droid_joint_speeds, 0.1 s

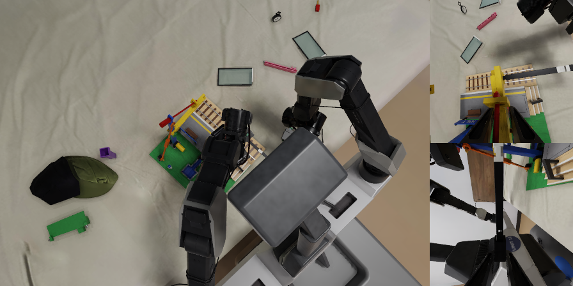R joints 12 122 -32 20 77 -36, 134 -131 158, -36 93 -12, 2 -12 -99, 14. L joints -56 133 -118 48 18 43, 319 -55 171, 22 -19 -96, -97 2 -22, 21. Camera 207 104 1060, 15 -14 -98, -67 -74 0

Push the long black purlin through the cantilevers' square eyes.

[0.00, -0.01, -0.13, 0.08, 0.00, 0.03, 1.00, 0.00, 0.00, 0.00, 0.00, 0.00, 0.00, 0.79]
